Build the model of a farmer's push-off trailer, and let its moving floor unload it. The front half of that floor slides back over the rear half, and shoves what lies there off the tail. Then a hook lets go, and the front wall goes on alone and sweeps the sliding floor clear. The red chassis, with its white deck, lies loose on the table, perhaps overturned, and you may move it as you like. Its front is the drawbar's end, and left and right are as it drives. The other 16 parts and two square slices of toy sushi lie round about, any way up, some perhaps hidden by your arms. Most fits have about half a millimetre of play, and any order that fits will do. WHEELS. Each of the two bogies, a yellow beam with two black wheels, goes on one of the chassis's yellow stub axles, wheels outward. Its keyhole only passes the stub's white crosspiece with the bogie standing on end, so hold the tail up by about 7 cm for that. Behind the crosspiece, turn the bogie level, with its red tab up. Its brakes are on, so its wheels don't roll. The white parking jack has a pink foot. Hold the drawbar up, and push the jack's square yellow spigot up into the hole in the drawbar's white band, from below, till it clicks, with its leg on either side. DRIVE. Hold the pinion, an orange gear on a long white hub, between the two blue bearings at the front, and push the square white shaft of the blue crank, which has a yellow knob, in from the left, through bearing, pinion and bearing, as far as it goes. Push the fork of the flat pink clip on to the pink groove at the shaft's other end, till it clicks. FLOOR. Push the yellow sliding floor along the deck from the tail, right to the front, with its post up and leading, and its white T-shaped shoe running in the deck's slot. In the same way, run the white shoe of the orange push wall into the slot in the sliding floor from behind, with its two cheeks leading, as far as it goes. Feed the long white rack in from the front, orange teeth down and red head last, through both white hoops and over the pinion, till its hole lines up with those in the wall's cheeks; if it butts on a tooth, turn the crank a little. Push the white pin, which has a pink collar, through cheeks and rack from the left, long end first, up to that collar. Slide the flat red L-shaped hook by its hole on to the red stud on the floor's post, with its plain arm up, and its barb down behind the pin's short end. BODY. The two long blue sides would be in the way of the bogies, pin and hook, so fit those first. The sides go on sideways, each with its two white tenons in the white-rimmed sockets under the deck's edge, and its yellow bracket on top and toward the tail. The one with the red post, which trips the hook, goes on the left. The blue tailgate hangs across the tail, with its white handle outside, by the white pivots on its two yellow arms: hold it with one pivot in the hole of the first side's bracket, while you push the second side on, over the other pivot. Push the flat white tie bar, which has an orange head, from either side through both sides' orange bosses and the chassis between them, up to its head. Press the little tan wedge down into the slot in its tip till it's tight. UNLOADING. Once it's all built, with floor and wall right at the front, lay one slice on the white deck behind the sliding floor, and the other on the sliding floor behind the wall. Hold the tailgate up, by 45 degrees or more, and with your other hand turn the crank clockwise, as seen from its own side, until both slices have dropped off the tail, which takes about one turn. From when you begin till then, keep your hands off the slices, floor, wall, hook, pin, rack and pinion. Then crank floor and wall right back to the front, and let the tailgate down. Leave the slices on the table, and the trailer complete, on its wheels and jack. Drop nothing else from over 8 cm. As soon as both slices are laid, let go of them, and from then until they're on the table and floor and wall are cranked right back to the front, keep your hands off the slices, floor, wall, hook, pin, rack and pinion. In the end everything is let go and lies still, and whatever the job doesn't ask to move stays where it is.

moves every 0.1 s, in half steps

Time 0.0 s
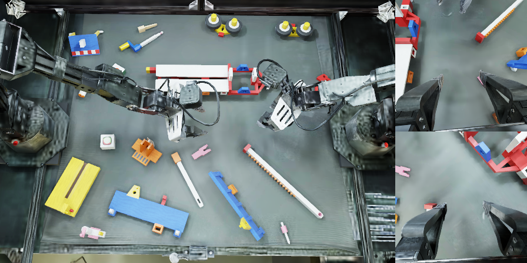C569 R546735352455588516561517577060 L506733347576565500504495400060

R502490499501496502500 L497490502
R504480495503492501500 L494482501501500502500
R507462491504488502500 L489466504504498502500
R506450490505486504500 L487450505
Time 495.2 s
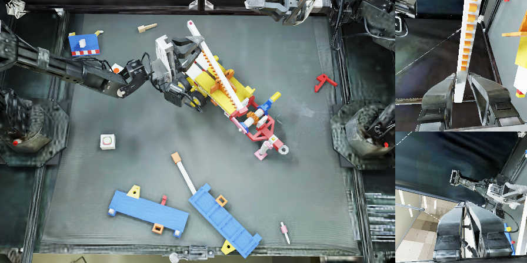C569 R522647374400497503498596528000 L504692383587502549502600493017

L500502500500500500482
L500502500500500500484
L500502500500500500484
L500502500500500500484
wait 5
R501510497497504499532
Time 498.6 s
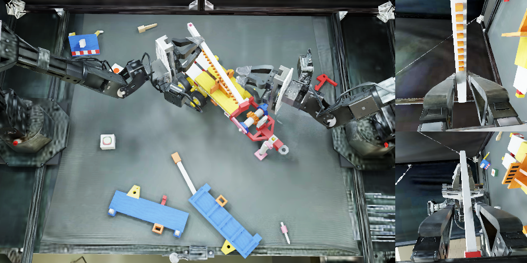C569 R522689359415509552507600493031 L504692383587502549502600493016

R493506511
R489504513
R489502516
R490500515
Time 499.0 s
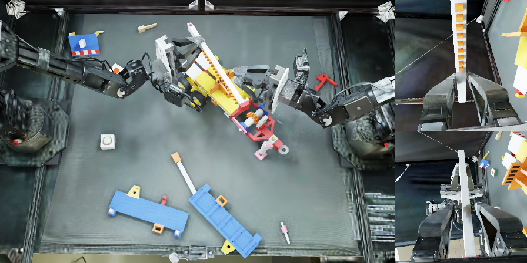C569 R520690360415510552507600493031 L504692383587502549502600493016

R496500512
R499500510
R500498507
R501498506
R502500508
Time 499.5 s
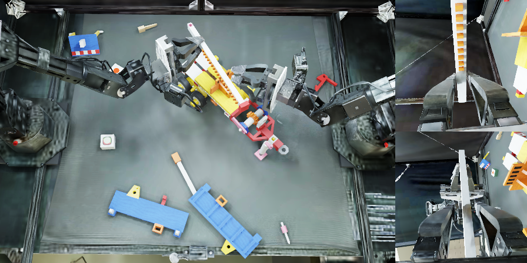C569 R519690360415509552507600493031 L504692383587502549502600493016

R501500506
R503500505
hold
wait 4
R497504502500502500500
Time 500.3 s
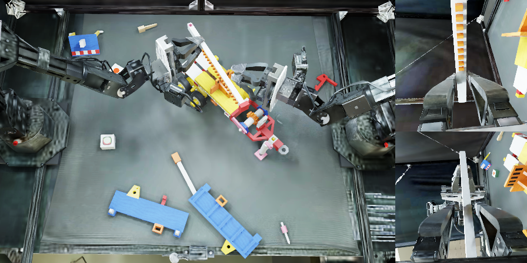C569 R519690361415509552506600493031 L504692383587502549502600493016

R492506502499502503500
R489510502
R487508501499502505500
R486504499499502505500
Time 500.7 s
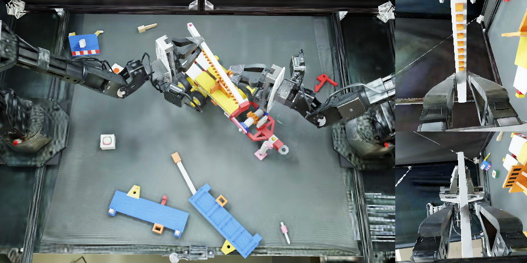C569 R518692361416508554504600493031 L504692383587502549502600493016

R485502498499502505500
R484500500
R479500501499500505500
R482498501
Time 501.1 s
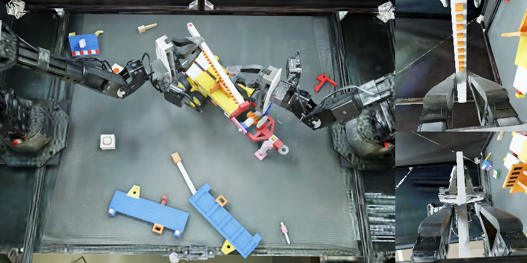C569 R516693362416506554502600492031 L504692383587502549502600493016

R483498503
R484496505
R483494503
R481496504
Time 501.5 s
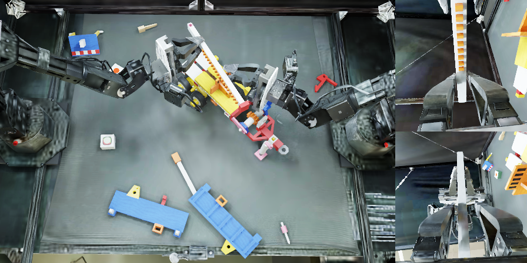C569 R514693363416505554502600493031 L504692383587502549502600493016

R482496506
R482496506
R482494506
R481496504
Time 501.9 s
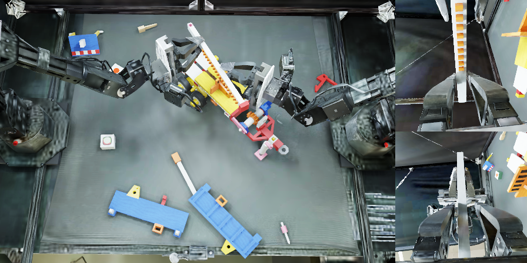C569 R513693364416506554502600493031 L504692383587502549502600493016

R484496505
R488496503
R491494501
R492494498
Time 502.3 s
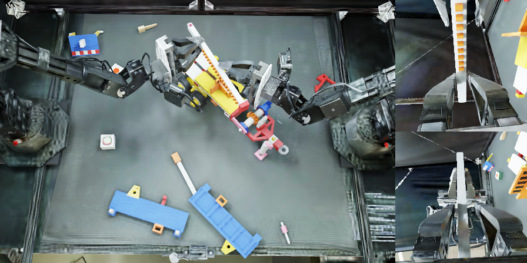C569 R511693365416505554502600493031 L504692383587502549502600493016

R493494497
R495496499
hold
R499500498498500501468
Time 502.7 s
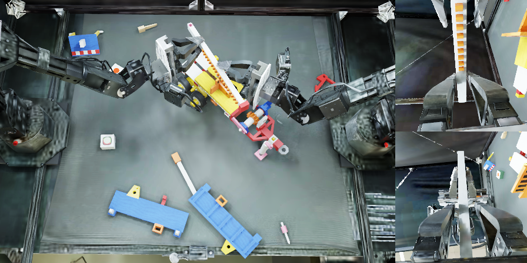C569 R511692365416505554501600492025 L504693383587502549502600493016

R500500500500502500468
R500500500500500500482
R500500500500500500485
R500500500500500500485
R500500500500500500485
R500502500
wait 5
L500498500500500500514
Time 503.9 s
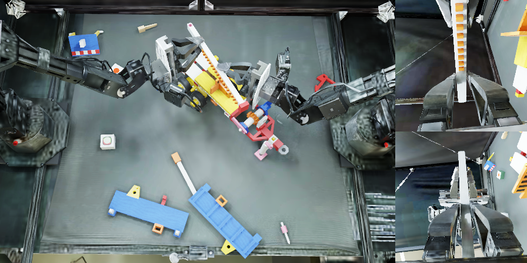C569 R511692365416505554501600492015 L504693383587502549502600493016

L500500500500500500512
L500500500500500500510
hold
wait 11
L488498491
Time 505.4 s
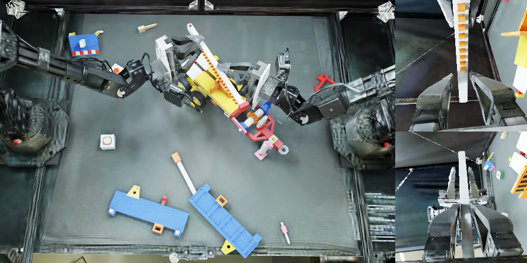C569 R511692365416505554501600492015 L504693383587502549502600493027

L475500485
L464498479
L460500475
L460500475
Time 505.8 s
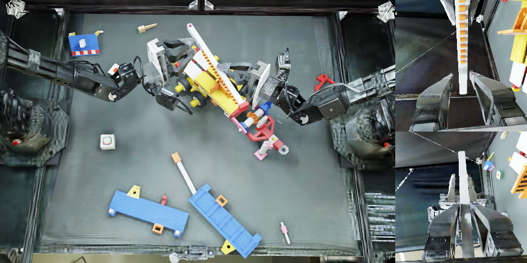C569 R511692365416505554501600492015 L498692380587501549503600493027

L459502478
L462504479
L466502483
R508494493503500493490 L473508490510510506500
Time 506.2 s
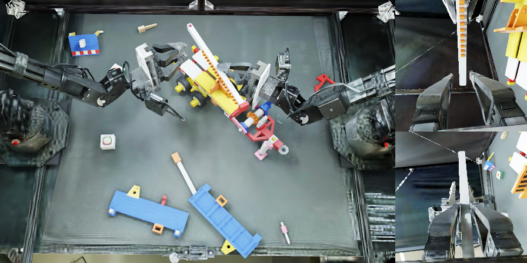C569 R511692365416505555501600492015 L493692377588501548502600493027

R516488488506500490490 L478516499522518510500
R526482473510496485490 L483520510528524511500
R531480463514494480490 L486524515530528512500
R545484454519494473490 L489522513533530513500
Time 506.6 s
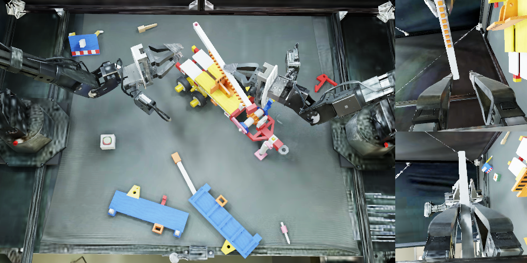C569 R514688362416508554509600499015 L491693377593499537498600507027

R553488448520492467490 L491526512534530514500
R557492443521492464490 L492534510534530517500
R559500444521492464490 L492536510533532516500
R559504444521492464490 L490534511531532517500
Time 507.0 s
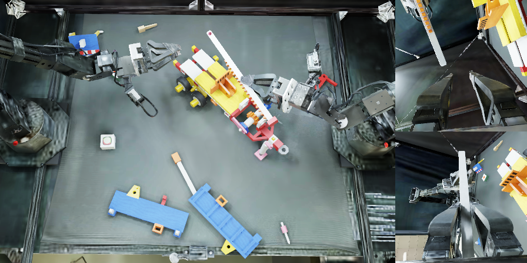C569 R525685352417518552532593518015 L489696379599501516494595531027

R559508444521494464490 L493530511532532514500
R558514445522494463490 L497524514532530514500
R559518444522494463490 L497524514530532512500
R557518443522494463490 L497524514530530512500
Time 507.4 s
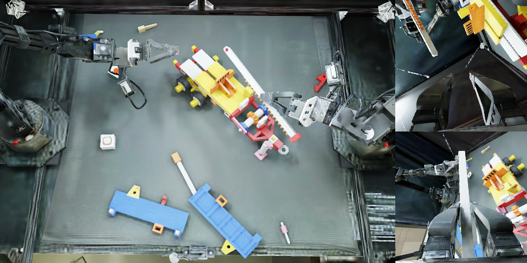C569 R536687343420529553551579533015 L488700381600508497495586550027

R556520441523492465490 L494524517530530512500
R555526439525492464490 L496524516530530512500
R555530439525492464490 L494524517530530512500
R533520457516496476490 L497518514519520508500
